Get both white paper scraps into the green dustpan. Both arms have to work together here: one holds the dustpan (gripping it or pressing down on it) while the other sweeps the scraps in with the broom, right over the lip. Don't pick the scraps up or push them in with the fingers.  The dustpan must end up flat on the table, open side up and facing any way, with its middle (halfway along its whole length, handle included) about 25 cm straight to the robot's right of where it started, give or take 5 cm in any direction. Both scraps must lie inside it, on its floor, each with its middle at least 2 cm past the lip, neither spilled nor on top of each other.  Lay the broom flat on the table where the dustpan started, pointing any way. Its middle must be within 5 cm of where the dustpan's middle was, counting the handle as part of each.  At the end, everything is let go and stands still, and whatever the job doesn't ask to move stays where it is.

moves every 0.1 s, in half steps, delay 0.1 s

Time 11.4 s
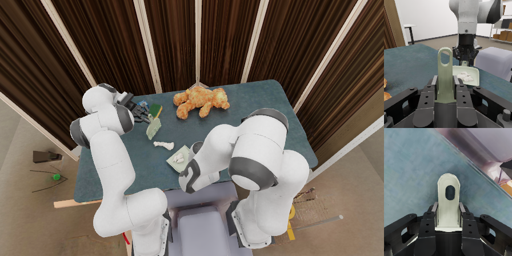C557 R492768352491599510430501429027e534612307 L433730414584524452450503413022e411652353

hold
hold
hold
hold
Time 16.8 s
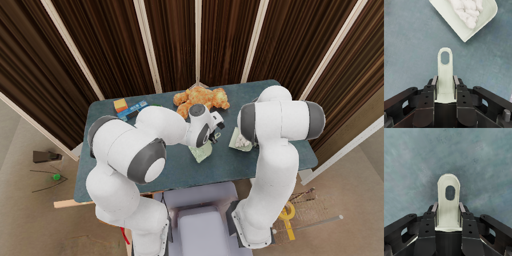C557 R588765389488599505466501406027e551615329 L519744388523597512549500413022e452612310

R559506526498492498490 L538532533485470522490
R565512525497490496490 L541544540478458527490
R558520522495494489490 L546556548474454531490
R528524514495496491490 L547556544472454527490
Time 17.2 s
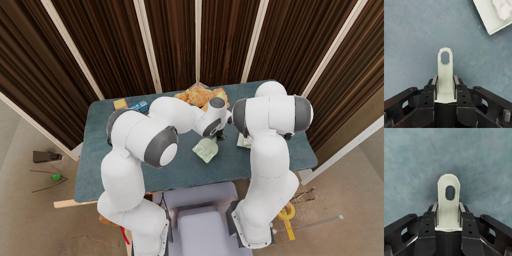C557 R603767395492600502473500404027e548620338 L528753395501600500574500433022e461622325

R496518503497498494490 L532552534471456522490
R498512500 L529550528471460518490
R502502498 L522548519480474512490
L515544512489484507490
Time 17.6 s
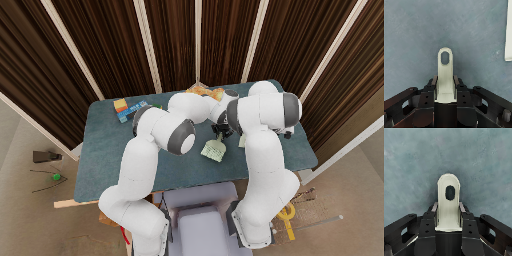C557 R603769396496600501474500404027e545624342 L533763400491598482589500454022e470635337

L504530503496492503490
L502522500
L502512500
L500510502
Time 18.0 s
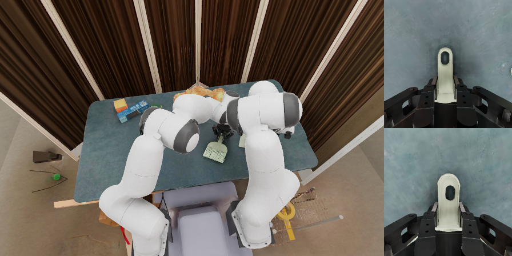C557 R602769396495600501473499404027e546624342 L535769401490597478591500459022e473642341

L500506502
hold
hold
hold
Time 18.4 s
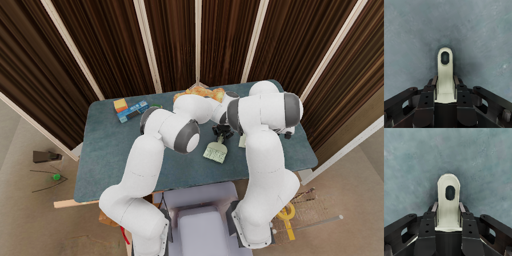C557 R602769396495600501473499404027e546623342 L535770401490597478591500459022e473642341

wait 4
R500498500500500500525 L500498502500500500524
R500496500500500500525 L500496502500500500524
R502492500500500500525 L500490500500500500524
R502488500500500500516 L500488500500500500516
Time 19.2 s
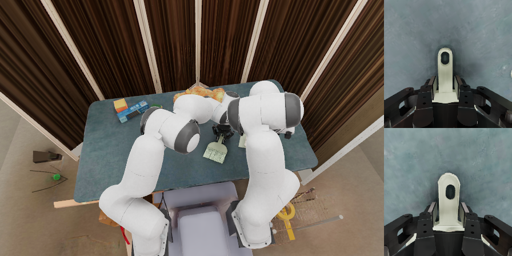C557 R603769396495600501473499404045e546622341 L535770401490597478591500459038e473642341

R500464498500500500507 L500462502500500500508
R500444498 L501440504
R498420498 L501416506
R501410496 L503410506
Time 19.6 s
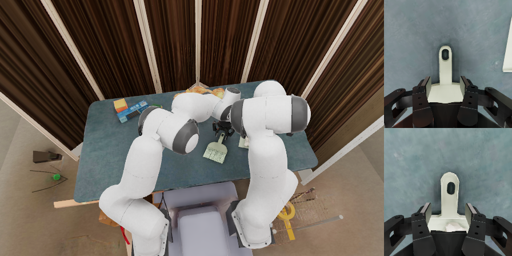C557 R603758396495600501474500404052e548617333 L535758403490597479591500459046e472638339

R501426496 L502430502
R499448496e518476444 L502450502
R503476496e503492476 L500482498
R498492500 L500496498
